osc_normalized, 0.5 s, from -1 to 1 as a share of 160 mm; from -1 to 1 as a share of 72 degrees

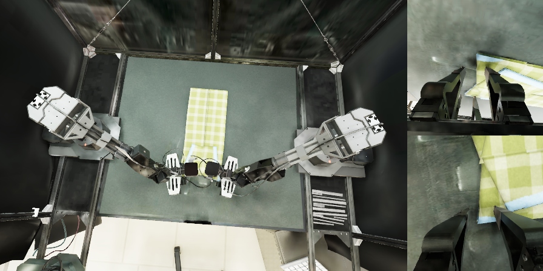R -141 -52 20, 2 48 -88, 99 -15 -6, 28. L -140 75 21, 1 -48 -88, 98 16 -8, 29. Camera -240 0 968, 28 1 -96, 7 -100 1

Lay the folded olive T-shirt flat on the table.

[0.002, 0.005, 0.005, 0.003, 0.002, -0.003, 1.00, -0.002, -0.009, 0.010, -0.006, 0.001, 0.003, 1.00]
